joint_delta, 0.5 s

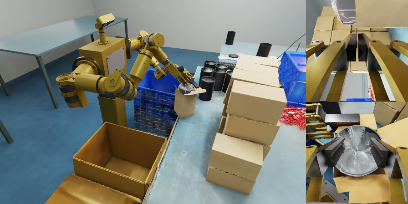R joints 5 70 41 -80 61 101 29, 563 -98 186, 53 36 -76, 56 -83 0, 47. L joints 38 82 -35 -86 3 30 45, 609 -54 170, 63 -78 1, 1 0 -100, 3. Camera 695 -1071 736, -28 78 -56, 94 34 0

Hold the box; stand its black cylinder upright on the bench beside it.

R538517513548504518476541 L500499504500497503501499
